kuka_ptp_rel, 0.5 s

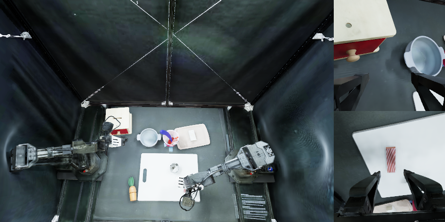R joints 18 9 21 0 59 -62, -110 -122 64, 0 -1 -100, 16 99 -1, 52. L joints 19 -43 69 39 30 -94, 138 269 111, 48 -46 -75, -20 -89 41, 62. Camera -211 20 1212, 44 -1 -90, 1 -100 2

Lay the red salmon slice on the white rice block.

R: PTP_REL {A1 0.62, A2 2.52, A3 2.15, A4 -0.67, A5 -4.89, A6 0.33}
R: GRIP(52.5)
